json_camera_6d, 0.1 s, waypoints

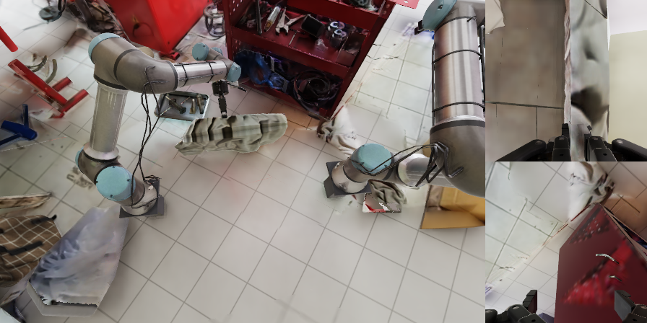R 654 -463 819, -4 -10 99, -99 11 -3, 88. L -85 -206 1104, 15 99 3, 5 2 -100, 17. Camera 1194, -1 -40 -92
{"right": {"position": [0.654, -0.463, 0.819], "rotation": [0.110, 0.988, 0.103, -0.993, 0.114, -0.031], "gripper": 0.088}, "left": {"position": [-0.085, -0.206, 1.104], "rotation": [0.988, -0.148, 0.046, 0.050, 0.024, -0.998], "gripper": 0.017}}

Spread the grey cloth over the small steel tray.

{"right": {"position": [0.654, -0.463, 0.819], "rotation": [0.110, 0.988, 0.103, -0.993, 0.114, -0.031], "gripper": 0.088}, "left": {"position": [-0.097, -0.221, 1.045], "rotation": [0.996, -0.083, 0.016, 0.022, 0.077, -0.997], "gripper": 0.000}}
